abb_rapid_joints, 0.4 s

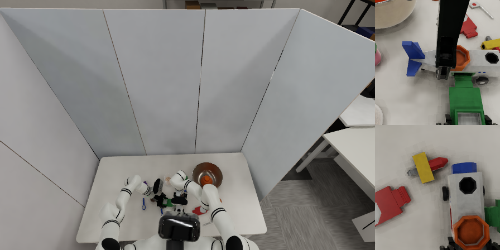R joints 82 122 -126 -25 -117 -72 55, 365 -21 39, 2 -1 -100, 16 99 -1, 46. L joints -47 -108 100 36 107 74 -85, 343 85 28, -10 -52 -85, -99 15 2, 50. Camera -84 -34 1295, 66 -4 -75, -4 -100 1
T_ROB_R: MoveAbsJ [82.1,121.9,-126.3,-24.9,-116.7,-71.7,54.6], vmax, fine, tool0;
T_ROB_R: g_MoveTo 46.3;
T_ROB_L: MoveAbsJ [-46.6,-108.3,100.5,36.4,107.3,73.8,-85.1], vmax, fine, tool0;
T_ROB_L: g_MoveTo 49.8;

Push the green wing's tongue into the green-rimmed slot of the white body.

T_ROB_R: g_MoveTo 27.8;
T_ROB_L: MoveAbsJ [-46.5,-109.3,101.2,38.5,108.2,73.2,-87.5], vmax, fine, tool0;
T_ROB_L: g_MoveTo 32.5;
